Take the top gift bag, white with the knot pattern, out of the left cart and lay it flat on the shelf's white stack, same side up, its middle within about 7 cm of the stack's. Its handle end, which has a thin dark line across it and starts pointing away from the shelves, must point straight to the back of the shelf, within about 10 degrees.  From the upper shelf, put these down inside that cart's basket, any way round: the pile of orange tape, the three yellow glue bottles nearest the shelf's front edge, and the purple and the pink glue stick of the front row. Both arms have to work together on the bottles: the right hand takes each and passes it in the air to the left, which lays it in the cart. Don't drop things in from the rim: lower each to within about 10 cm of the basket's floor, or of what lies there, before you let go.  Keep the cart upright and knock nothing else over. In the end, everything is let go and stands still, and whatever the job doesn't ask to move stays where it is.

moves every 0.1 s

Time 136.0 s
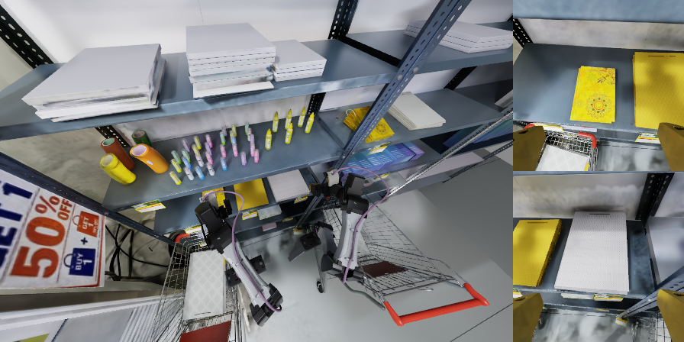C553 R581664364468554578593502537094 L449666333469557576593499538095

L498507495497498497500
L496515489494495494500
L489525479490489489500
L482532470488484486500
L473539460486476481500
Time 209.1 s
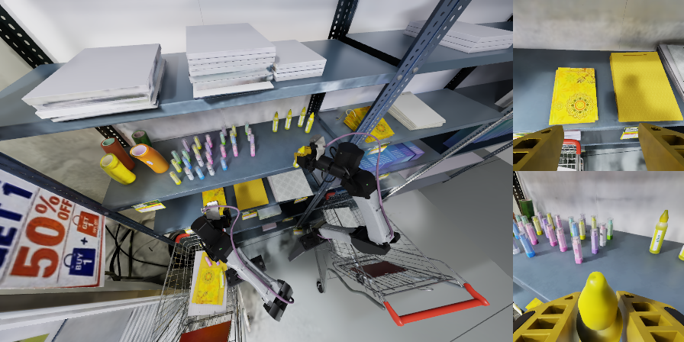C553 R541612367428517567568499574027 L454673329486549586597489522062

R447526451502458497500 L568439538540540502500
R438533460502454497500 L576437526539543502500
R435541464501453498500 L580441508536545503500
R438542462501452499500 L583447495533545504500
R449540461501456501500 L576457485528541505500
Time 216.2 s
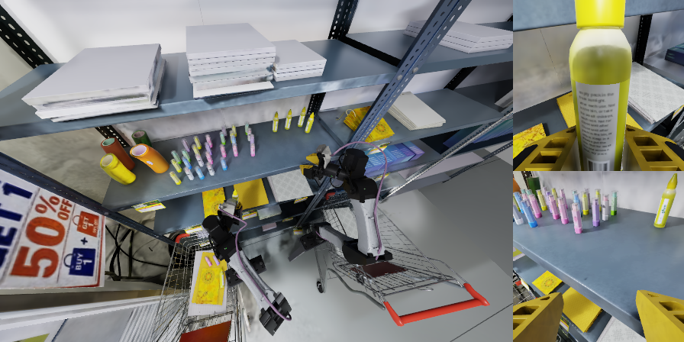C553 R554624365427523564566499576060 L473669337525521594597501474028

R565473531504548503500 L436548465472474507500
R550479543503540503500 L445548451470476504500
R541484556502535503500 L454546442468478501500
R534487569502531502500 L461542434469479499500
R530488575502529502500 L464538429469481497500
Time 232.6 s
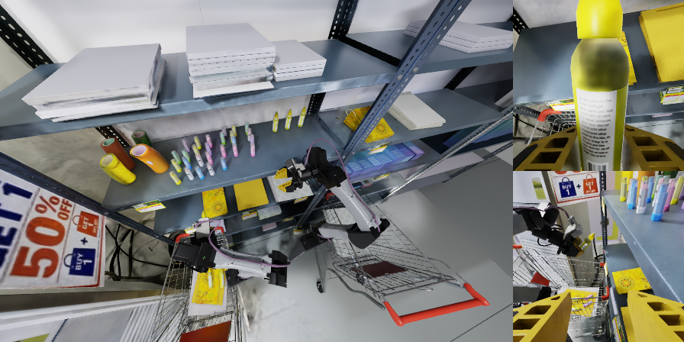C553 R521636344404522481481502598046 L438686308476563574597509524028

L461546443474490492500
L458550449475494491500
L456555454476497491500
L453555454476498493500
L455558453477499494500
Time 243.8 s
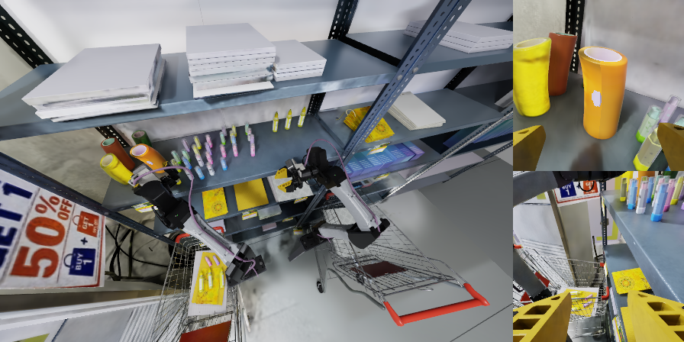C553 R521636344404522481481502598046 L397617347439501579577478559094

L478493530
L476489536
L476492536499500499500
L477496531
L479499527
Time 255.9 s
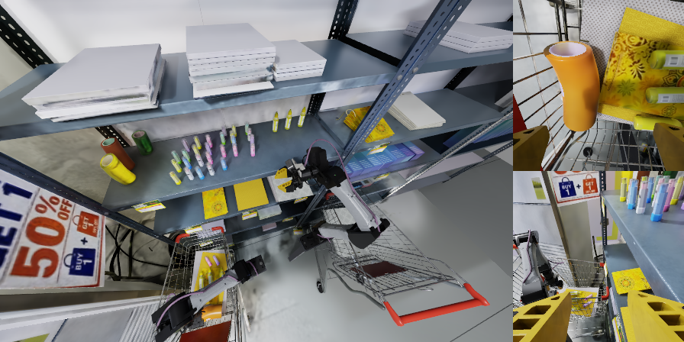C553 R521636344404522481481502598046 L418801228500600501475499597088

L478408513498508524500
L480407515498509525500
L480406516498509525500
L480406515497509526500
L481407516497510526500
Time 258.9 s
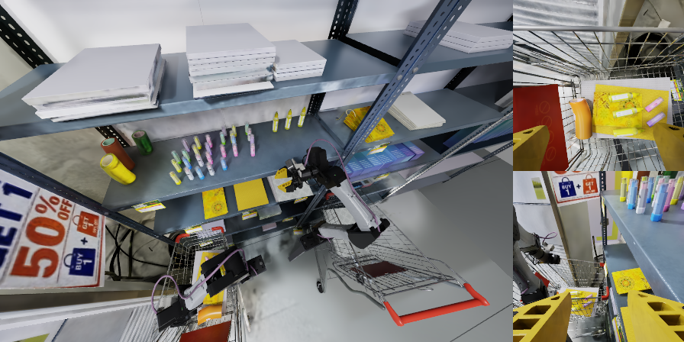C553 R521636344404522481481502598046 L409736238449586497493499600088

hold
hold
hold
hold
hold
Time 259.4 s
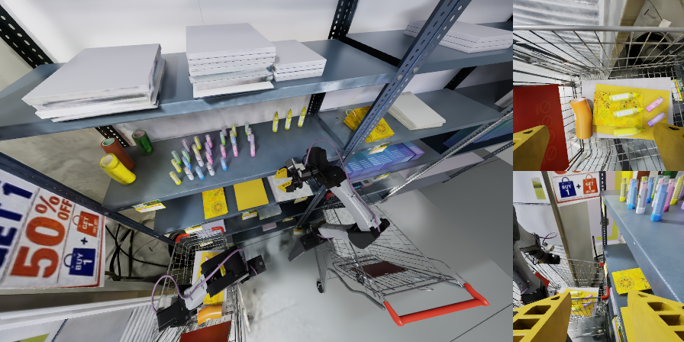C553 R521636344404522481481502598046 L409736238449586497493499600088

done
